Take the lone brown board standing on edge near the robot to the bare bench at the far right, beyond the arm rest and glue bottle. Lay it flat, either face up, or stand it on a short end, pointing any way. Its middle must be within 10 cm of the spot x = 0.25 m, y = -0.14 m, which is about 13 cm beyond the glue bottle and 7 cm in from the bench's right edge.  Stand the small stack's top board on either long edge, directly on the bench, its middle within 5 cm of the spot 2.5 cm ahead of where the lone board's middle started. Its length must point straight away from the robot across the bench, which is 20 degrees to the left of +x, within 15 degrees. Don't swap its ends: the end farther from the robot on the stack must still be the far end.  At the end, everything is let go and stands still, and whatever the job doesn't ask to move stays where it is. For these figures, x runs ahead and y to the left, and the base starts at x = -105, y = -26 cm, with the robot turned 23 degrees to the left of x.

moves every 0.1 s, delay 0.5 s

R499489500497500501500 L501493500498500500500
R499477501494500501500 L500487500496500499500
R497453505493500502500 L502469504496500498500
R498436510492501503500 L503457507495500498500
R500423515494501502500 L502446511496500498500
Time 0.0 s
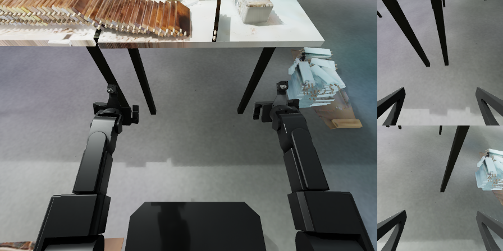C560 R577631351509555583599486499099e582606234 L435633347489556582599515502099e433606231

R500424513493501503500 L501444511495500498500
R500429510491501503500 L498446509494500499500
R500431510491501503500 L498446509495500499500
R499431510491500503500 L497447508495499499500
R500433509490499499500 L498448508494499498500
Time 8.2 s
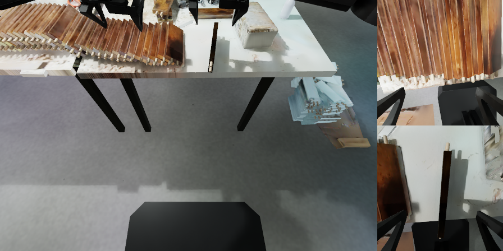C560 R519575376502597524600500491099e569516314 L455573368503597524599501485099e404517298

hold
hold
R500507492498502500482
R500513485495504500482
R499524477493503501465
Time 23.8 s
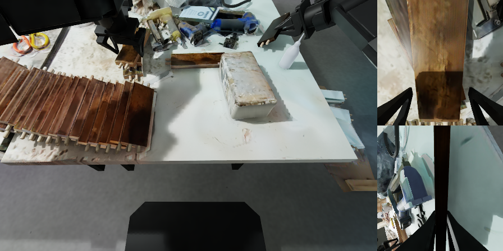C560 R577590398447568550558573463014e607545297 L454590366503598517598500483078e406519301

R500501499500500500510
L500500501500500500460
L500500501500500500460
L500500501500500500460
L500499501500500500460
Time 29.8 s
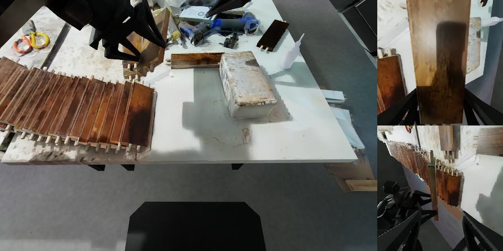C560 R504548349422560482562579495057e593537307 L482560327557581515582442497059e392539288

R491501495499497500500 L503497494
R492501495 L504496494501501498490
R495501498 L503497495
R497501499 L502498496
R498501499 L502498497
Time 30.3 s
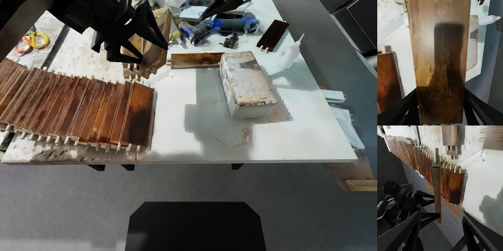C560 R501548347423559478562579496057e591538308 L483560325559579514580440497059e393542288

R498502499 L501497497
R498501499 L501497497
R497501499 L501498497
R498501500
hold
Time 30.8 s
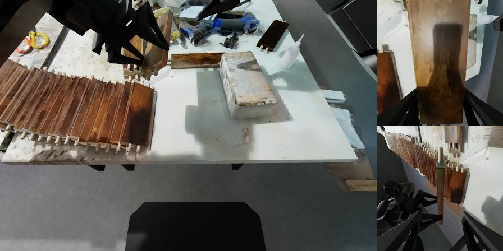C560 R499548346423559477561579497057e590538308 L484560324560578515579439497059e394544288

hold
hold
hold
R492507500500500500490
R483513500500500500490
R478516500500500500490
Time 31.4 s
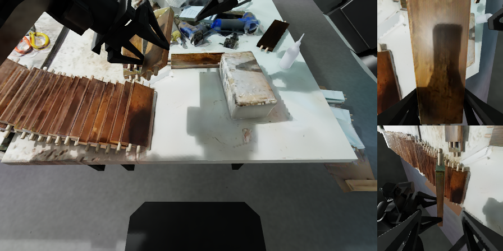C560 R498548346423559476562579497057e589538309 L484559324561578515579439496059e394544288

R482520501
R488518503
R491515504
R494511503
R495510502
R496511503
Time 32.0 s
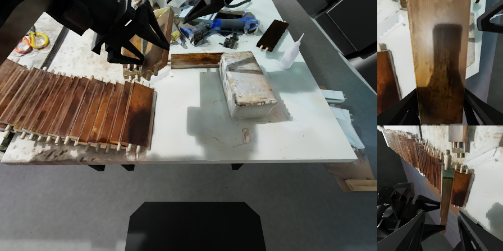C560 R492550345423559475561579499045e585539310 L484559324561578515579439496059e394544288

R495511503
R495512503
R495511503
R496510503
R498508502499501500460
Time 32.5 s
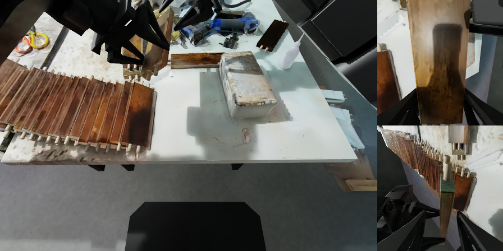C560 R488554345423559476561579499044e582542310 L484559324561578515579439496059e394544288

R500507502499501500460
R501507503500501500470
R500504501500501500486
R500504501500501500486
R500503501500501500486
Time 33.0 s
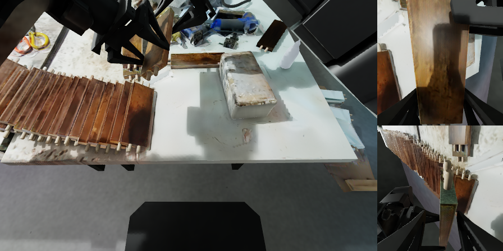C560 R485556345423559475561579499037e580543311 L484559324561578515579439496059e394544288

R500503501
R500503501
R500503501
R500503501
R500503501
R500503501
R500503501
R500503501
R500503501 L500500500500500500527
R500503501 L501501500500500500527
R500503501 L501501500500500500524
L500501500499500500506
hold
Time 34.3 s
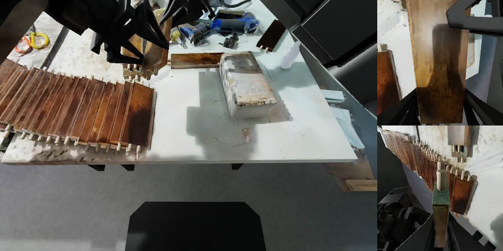C560 R485557345423559475561579499014e579543311 L484559324561578515579439497059e393544288

hold
hold
L490489499
L481477496
L481479501
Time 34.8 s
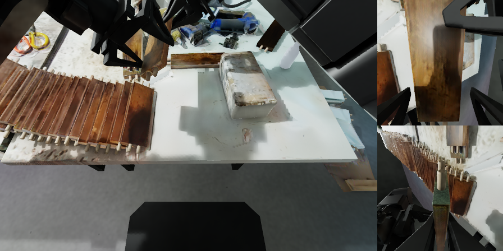C560 R485558346423559476561579498014e579544310 L484559324561578515579439496083e393543288

R501501498500500498490 L473477506504498501505
R503503496500499495490 L469482503502499501505
R504503495500499494490 L459480507502497501500e475484474
R505504491500499491490 L457484509502497501509e476488471
R507500490502498489490 L457490514502496500509
R507498490503497489490 L458496513500495500505
R510500489503498486490 L462498512500495500500
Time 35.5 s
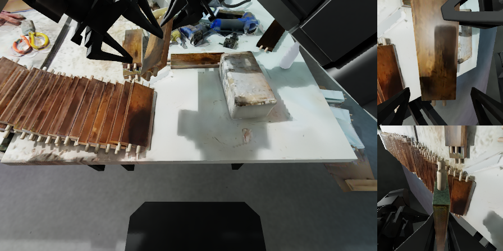C560 R486559346424560476563578497014e579543311 L478553321562578511578438495086e389539284

R513505486502499483490 L467500509500497501500
R514505483502497482490 L478501506500497501500
R513505483502497482490 L486500505499496500500
R514506485503498481490 L494501502e496492495
R513506484502497481490e492462504 L494500503e496492495
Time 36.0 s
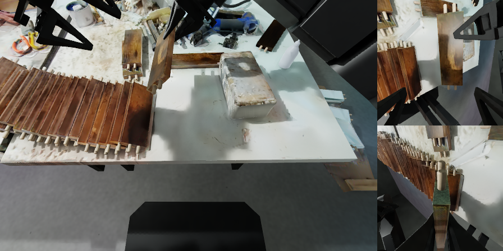C560 R487563341435572474575566496014e578539312 L462547324562577513578438493095e379534272

R511505483502496481490e488460503 L491500502500497502500
R511504482502496481490 L492495504502497501500
R510506482501497482490 L495495502
R511508481500497481490 L497497501
R509518487501497485490
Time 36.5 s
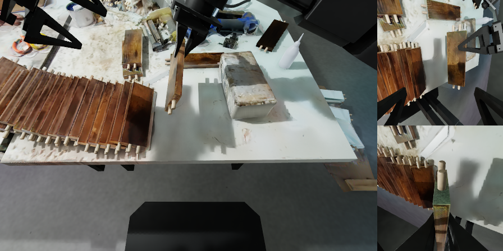C560 R494569333461588472592539496014e576527314 L457548325563577511578437495095e376533268

R506526491502497489490
R506526493501499493490e490503501
R503529493499499496490e494511501
R502530495
R501527497
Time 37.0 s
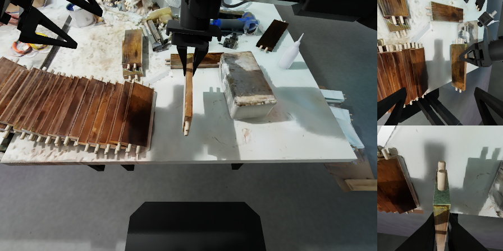C560 R499574325491595471600509499014e569515315 L455547325561578514579439496095e376531267

R502521498
R501511502
R501508503
R501507501
R501506501
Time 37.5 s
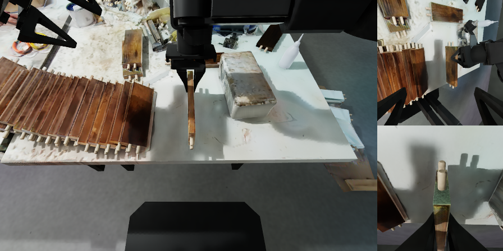C560 R501586323500596473600501501014e564517316 L455547326561578514579438496095e376531267

R501506500499500500526
R502506500499501499526
R502506500500501499522
R502504501500501499505
R501503500
R501502501
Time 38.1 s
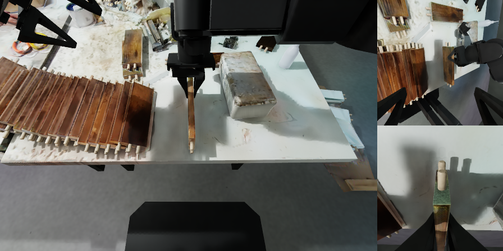C560 R501589323500596472600501502015e564521316 L455547326561578514579438496095e375531267

hold
R500493500500500500507
R500485499500500500507
R500471500500499500523
R499461502501499501519
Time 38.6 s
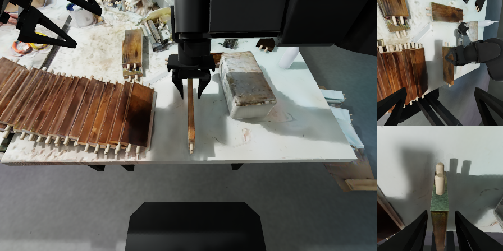C560 R501591323500596472600500501038e564522316 L455547326561578514579438496095e375531267

R499464504503499501511
R499471500502499501526
R499474497500499501526
R499472499501498501515
R499474500
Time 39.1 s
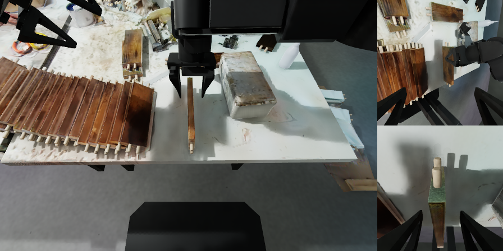C560 R501586323501595470600499500057e564519316 L455547326561578514579438496095e375531267

R499480499
R500486498
R500487498501499501512
R499486498501499501512
R499484498501498501507
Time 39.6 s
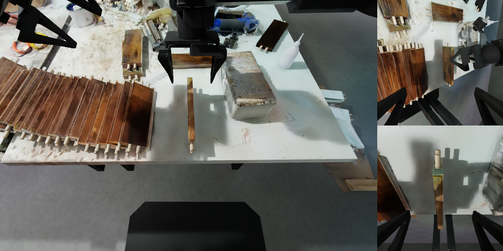C560 R501576324501596471600499499087e564510315 L455547326561578514579438496095e375531267

R499482498
R500483498
R500487498
R500490498
R500492497
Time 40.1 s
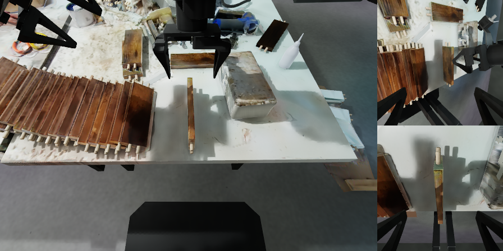C560 R501573324501596472600499500098e564507315 L455547326561578514579438496095e375531267

R500492497
R499492497
R500493500
R500496500
R500498500
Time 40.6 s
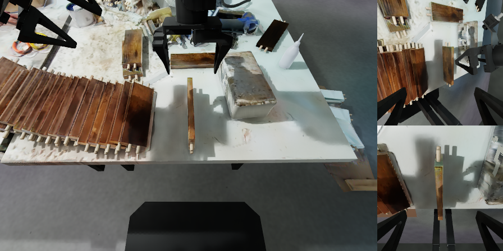C560 R501570324501596472600499500098e564504314 L455547326561578514579438496095e375531267

hold
hold
hold
hold
hold
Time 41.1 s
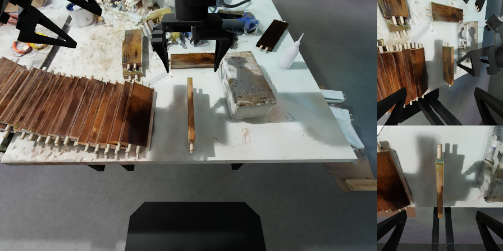C560 R501568323501596473600499501098e564503314 L455547326561578514579438496095e375531267

hold
hold
hold
hold
hold
